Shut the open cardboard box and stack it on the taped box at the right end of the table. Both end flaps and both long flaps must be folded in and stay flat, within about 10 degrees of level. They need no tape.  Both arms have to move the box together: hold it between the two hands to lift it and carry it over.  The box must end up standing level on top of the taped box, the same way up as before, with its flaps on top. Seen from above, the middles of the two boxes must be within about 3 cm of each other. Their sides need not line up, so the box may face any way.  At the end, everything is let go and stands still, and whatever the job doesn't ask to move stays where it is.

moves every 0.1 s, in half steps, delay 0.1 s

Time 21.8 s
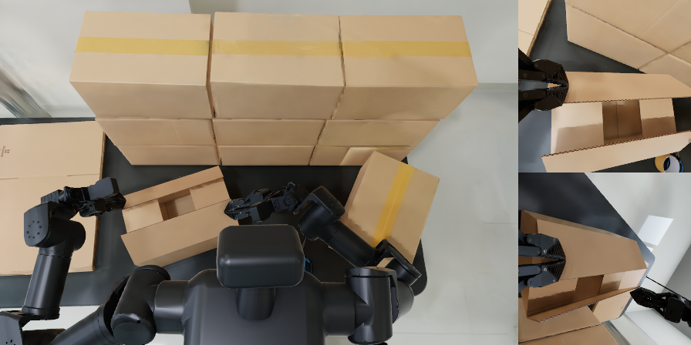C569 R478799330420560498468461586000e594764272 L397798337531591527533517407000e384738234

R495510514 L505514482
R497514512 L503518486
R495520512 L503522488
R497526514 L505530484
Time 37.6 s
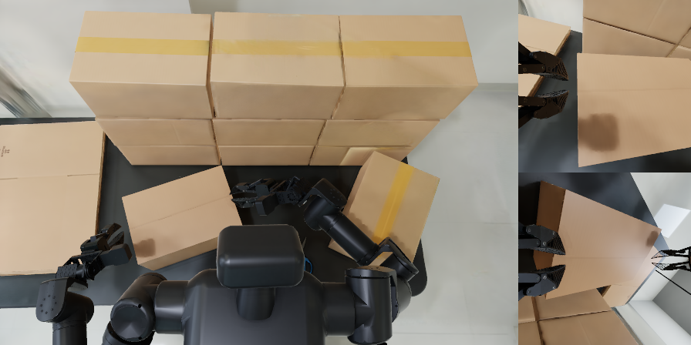C569 R482808345419558509471447580018e593764275 L393811318512577562527558423018e411737199

R509496515
R509496515
R507498511
R507500509
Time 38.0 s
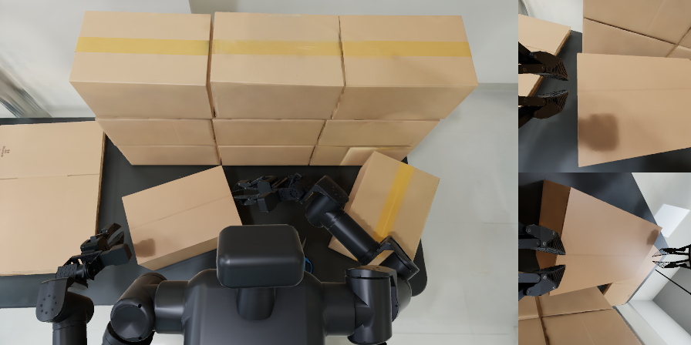C569 R484807347419558509471447580018e593764276 L393811318512577562527558423018e411737199

R507500507
R509500509
R507500509
R507502509
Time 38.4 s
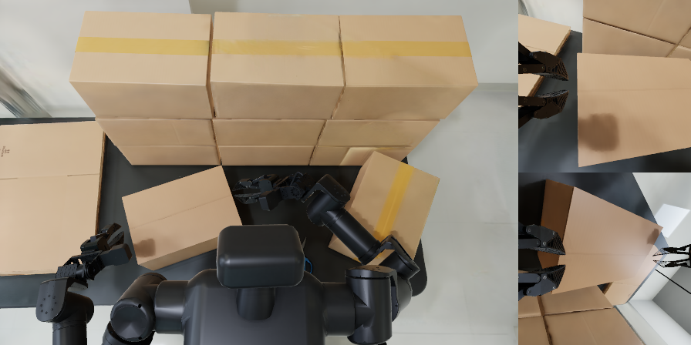C569 R485807348419558509471447580018e594763277 L393811318512577562527558423018e411737199

R505500510
R507500507
R505500508
R505502508
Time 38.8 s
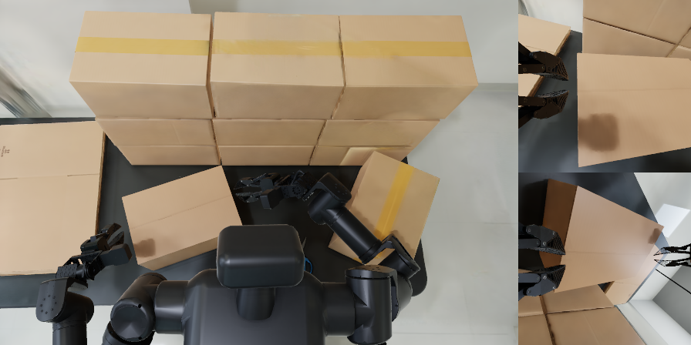C569 R486807349419558509471447580018e594763277 L393811318512577562527558423018e411737199

R505500508
R504500506
R504500506
R504500506
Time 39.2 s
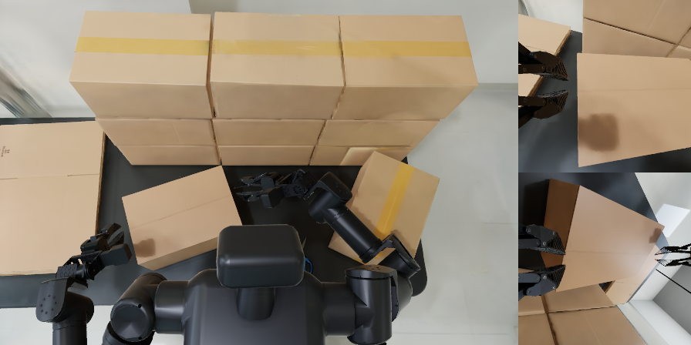C569 R486807350419558509471447580018e594763278 L393811318512577562527558423018e411737199

R505500508
R505500508
R505500508
R505500508
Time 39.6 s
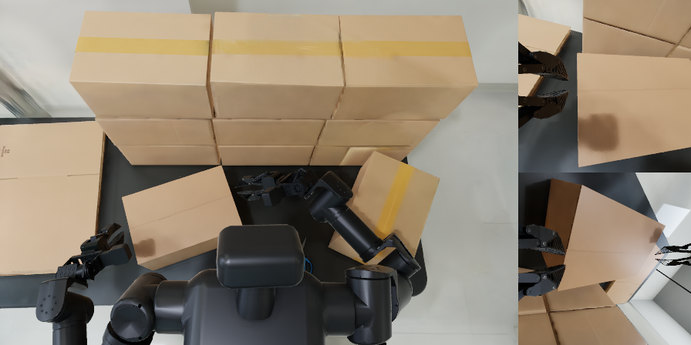C569 R487807351419558509471447580018e594763278 L393811318512577562527558423018e411737199

R504500506
R502500504
hold
hold
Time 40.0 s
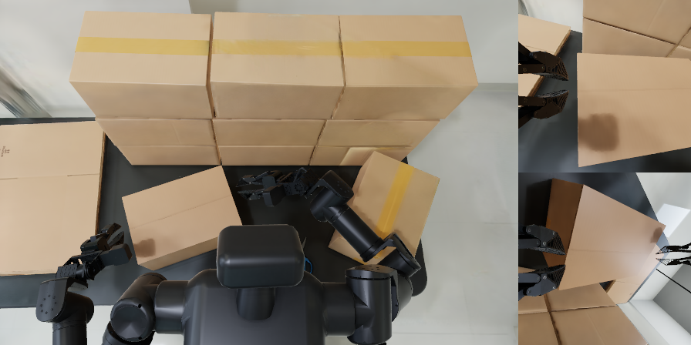C569 R487807351419558509471447580018e594762278 L393811318512577562527558423018e411737199

R502512502 L498506500
R502524504 L498514498
R502532504 L498516498
R498530502 L498516500500498502500
R498530502 L498516502
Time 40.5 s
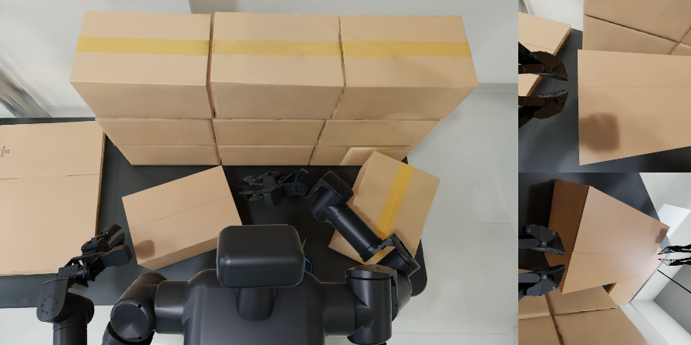C569 R488811352419558509471447580018e593763278 L392813317512578562527557423018e411737199

R498530502 L500520502
R498530502 L498520500
R498530502 L500520502
R496522500 L498514502
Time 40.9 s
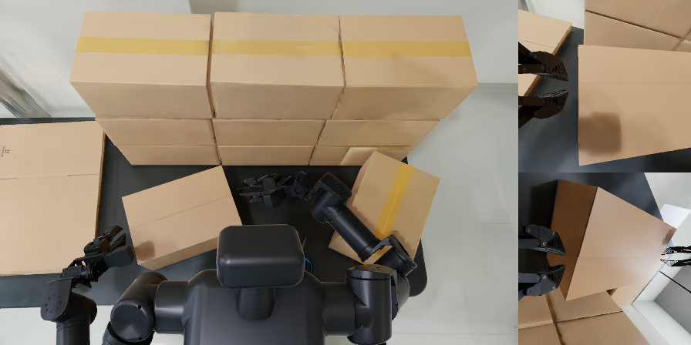C569 R488817352419558509471447580018e592763279 L392817317511578562528558423018e411738200

R496520500 L502516502
R494520498 L502520504
R494522498 L504522504
R494520498 L502518504
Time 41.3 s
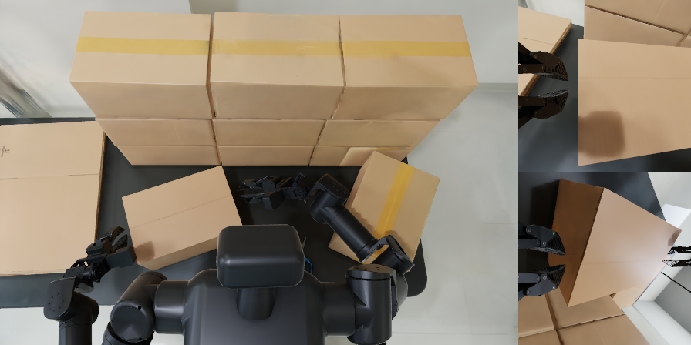C569 R488821352419558509471447580018e590764279 L393821317511578562528558423018e411739201

R494518500 L502516504
R496514500 L502512504
R492510499 L506510503
R490508497 L508508505
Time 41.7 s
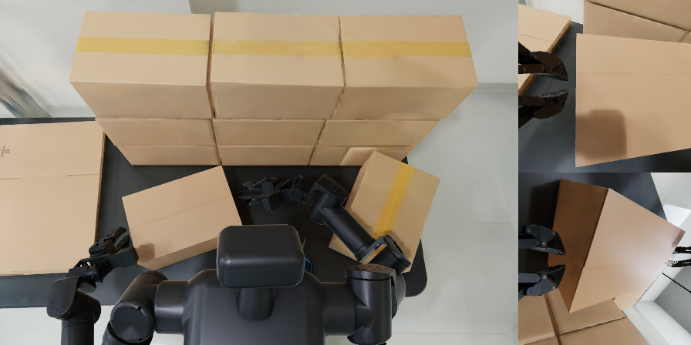C569 R487824352419558509471448580018e589764280 L393824317511578562528558423018e411741202

R488508497 L508506505
R490508497 L506506505
R490506497 L506506505
R490504497 L506504505
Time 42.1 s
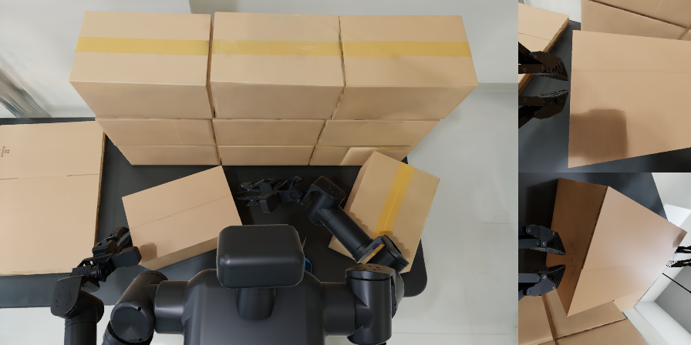C569 R486826351419558509471447580018e588765280 L395825318511578562527558423018e411742202

R492504499 L502502504
R494504498 L502500504
R494502498 L504500504
R492500499 L506498503
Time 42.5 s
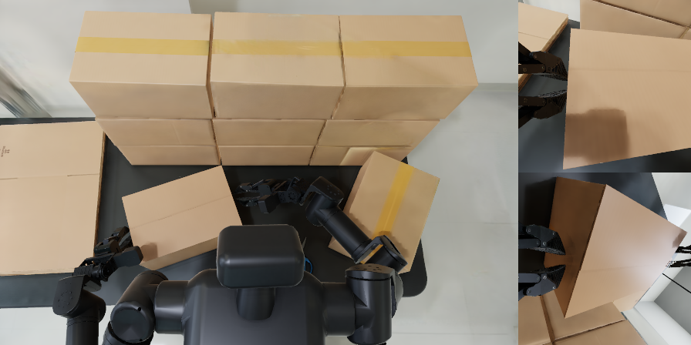C569 R484826351419558509471447580018e587765280 L396826318511578562527557423018e411742202

R492500499 L506498505
R490500497 L504498506
R492500497 L504500504
R494498497
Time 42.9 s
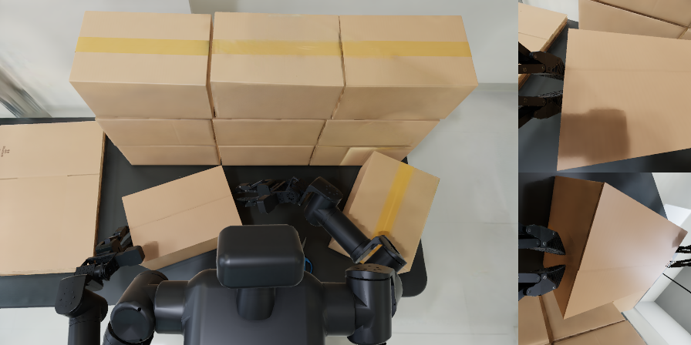C569 R484827351419558509471448580018e587765280 L397826319511578562527558423018e412742202

R494500497 L504498504
R492500497 L506498503
R492500497 L506498505
R492500497 L506498505
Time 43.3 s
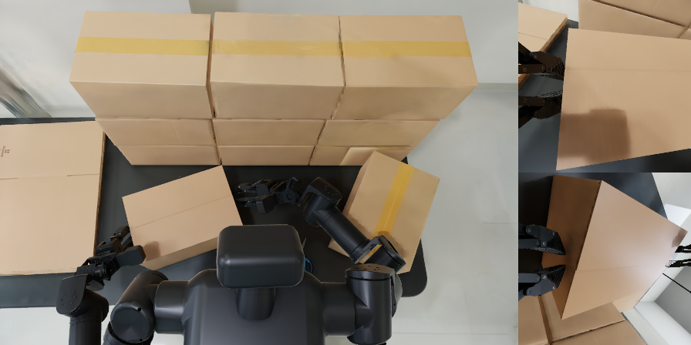C569 R483827351420559510471447580018e586765280 L397826319511578562528558423018e412743202

R490500495 L508498505
R487498493 L510498505
R485498493 L512498505
R487498491 L512496505
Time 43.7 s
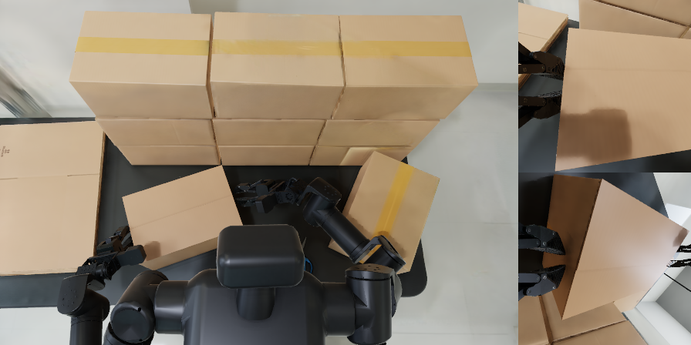C569 R483827351420559510472448580018e586766280 L397826319510578562528558423018e412743202

R487496491 L512496505
R487496491 L512496505
R487496491 L512496505
R487496491 L512496505
R487498491 L512498505
R487498491 L512498505
R487496491 L512496505e492496501
R489496491 L512496505e492496501
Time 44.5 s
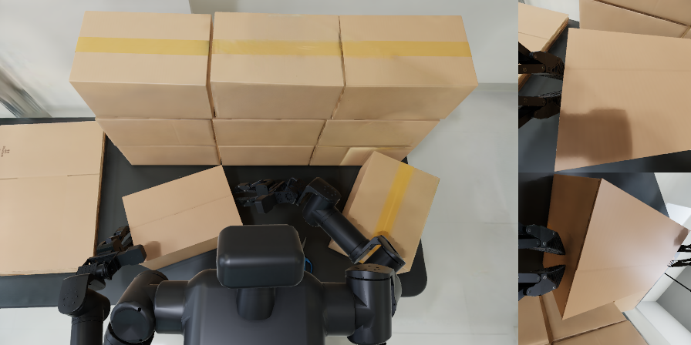C569 R483827351420559510472447580018e586766280 L397826319510578562528558423018e413743202

R489496491 L512496503
R489496491 L512496503
R489498491 L512496505
R489498491 L512496505
R489496491 L512496505
R489492491 L512492505
R489490491 L512488505
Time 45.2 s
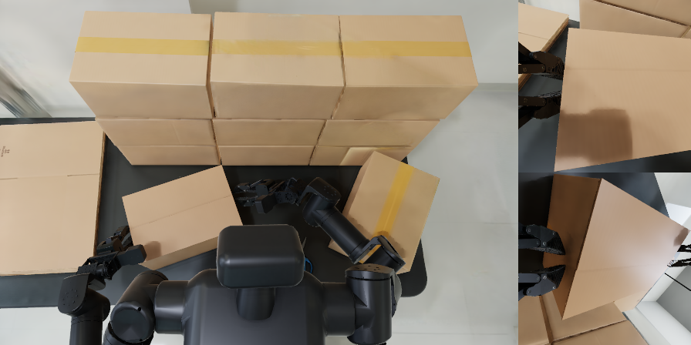C569 R483827351420559511472447580018e586766280 L397826319510578562528558423018e412742202

R489480491 L512480505
R487470491 L510472505
R487462491 L511466507
R489460491 L513464507
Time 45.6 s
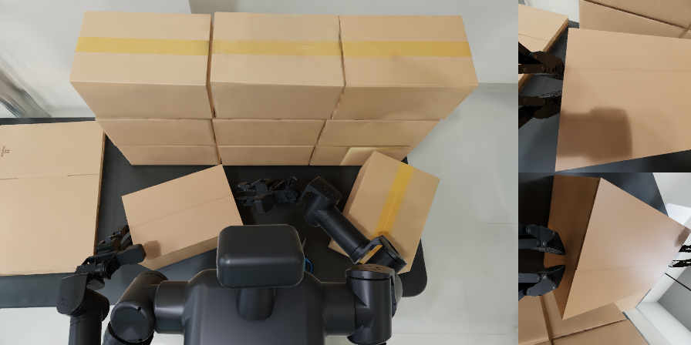C569 R483824351421560511471448581018e587765279 L397823319510578561528557423018e412741201

R489464491 L513468507
R489476491 L512478505
R487486491 L510488505
R487490491 L512494505
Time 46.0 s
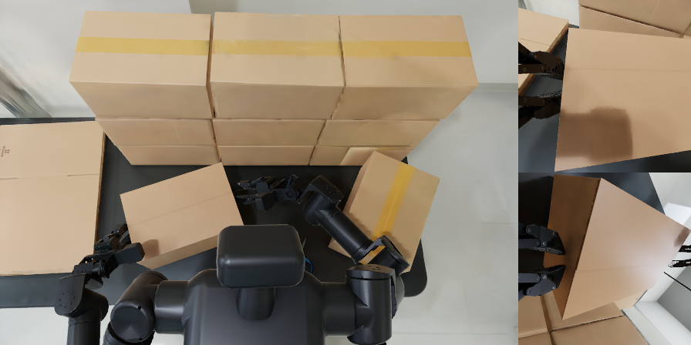C569 R483820351420560511472448580018e588765279 L397819319510578562528557423018e412740200

R487490491 L510494505
R487490491 L510494505
R487490491 L510494505
R487490491 L510494505
R487490491 L510494505
R487490491 L510494505
R487490491 L510494505
R487490491 L510494505
R487490491 L510494505
R487490491 L510494505
R489478491 L513482507
R491466491 L515470507
R491458493 L515462509
R491460491 L515462507
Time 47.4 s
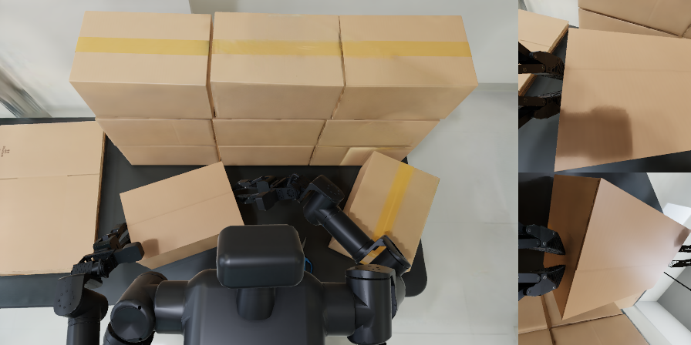C569 R484817351421560511472448581018e589765279 L398817319510578561528557423018e413740200

R489470491 L513472507
R495472490502498504500 L517474509502504498500
R499468490 L523470510e490490499
R503464492500500502500 L525466512502504496500
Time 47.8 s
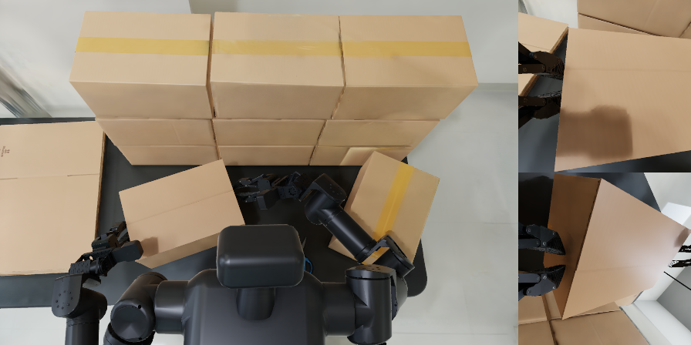C569 R485813351420560511472447580018e591764278 L399812320510578561528557423018e413738199

R503464492 L527466512502506496500
R501464490 L525466512504506498500
R503466492 L525466512504506498500
R501470492 L523470510
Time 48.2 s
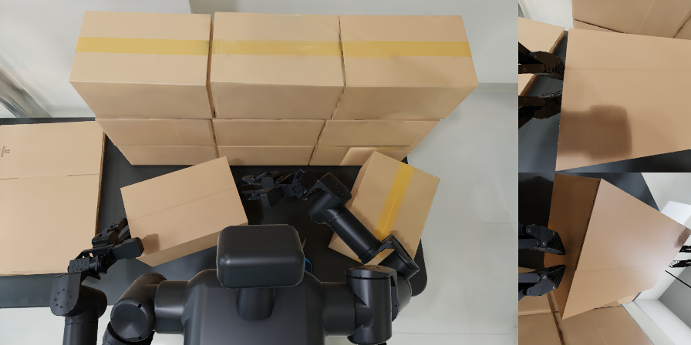C569 R488808352421560512473448581018e594763277 L401807321512578561527557422018e411737199

R503472492500500504500 L527472512
R509472491 L531474514502506498500
R511472491 L533474515502506496500
R511472493500500502500 L534474517504506496500
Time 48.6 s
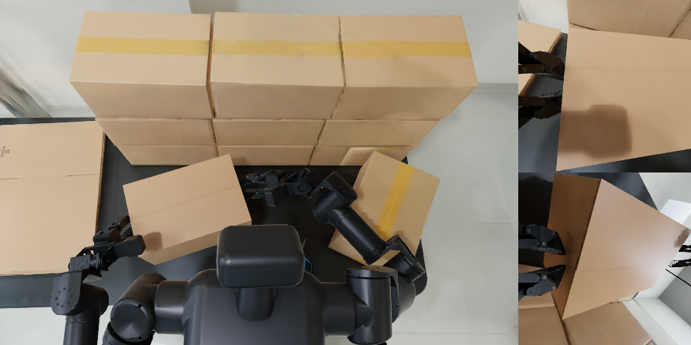C569 R491803352421560513474447581018e597762276 L404803322513578561526556422018e411737199

R513472493 L536472517504506498500
R513474491500500504500 L535474515504506498500
R511476493 L535474515504508496500
R511476491500500502500 L535476515502506496500
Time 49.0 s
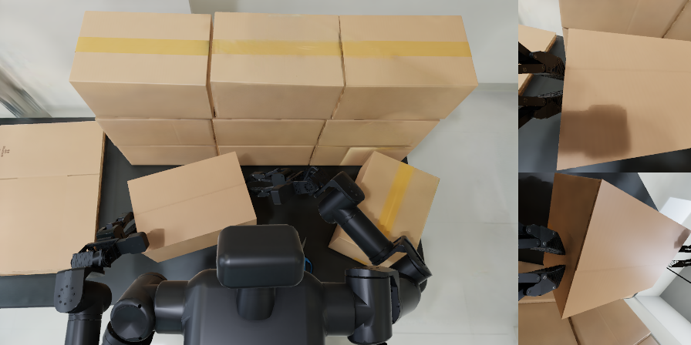C569 R496800353421560515475447581018e600760274 L408799324515578561525557422018e411737199

R511476491 L535474515502506496500
R513476493500500502500 L537476515504508498500
R515476493 L537476515504508496500
R515476491500500504500 L537476515502506496500
